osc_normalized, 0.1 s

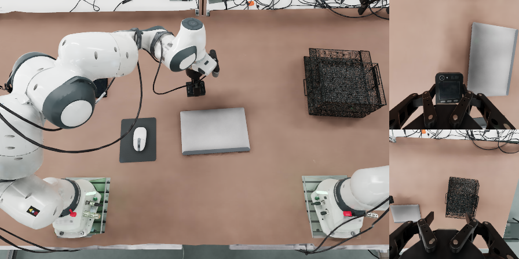R 554 -545 424, -5 -1 -100, 1 -100 1, 88. L 474 37 79, -13 -2 -99, -99 -10 13, 73. Camera -48 35 1022, 32 1 -95, -1 -100 -1

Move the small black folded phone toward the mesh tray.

[0.000, 0.000, 0.000, 0.000, 0.000, 0.000, -1.00, 0.016, -0.071, -0.043, -0.001, 0.000, -0.038, 0.28]
